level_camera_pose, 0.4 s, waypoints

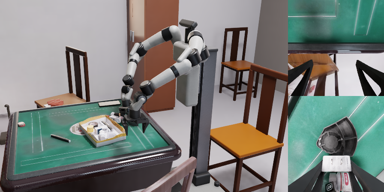R -100 810 1786, 13 99 -7, -50 0 -86, 45. L -46 712 1398, 0 100 0, 94 0 33, 89. Camera 840, 0 34 94, 100 0 0
R475703697513599493450500414045 L488678600500600500594500533089

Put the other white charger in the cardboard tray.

R474701696513599492449500414035 L488678600500600499594501534090
